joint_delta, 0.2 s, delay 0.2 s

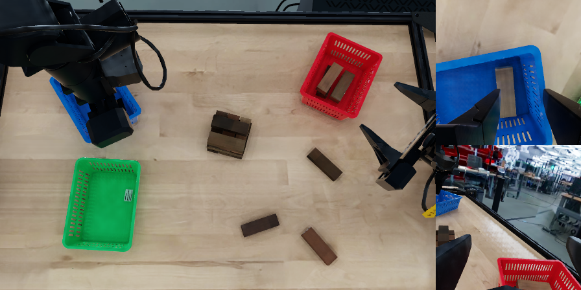R joints 10 9 1 3 52 -9, 100 -256 173, 66 75 -4, 74 -64 22, 80. L joints 29 93 65 -54 4 5, 139 183 88, 1 -15 -99, -92 -38 5, 36. Camera -118 16 708, 29 -3 -96, -1 -100 3

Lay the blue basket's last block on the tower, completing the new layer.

L521468462510505492501
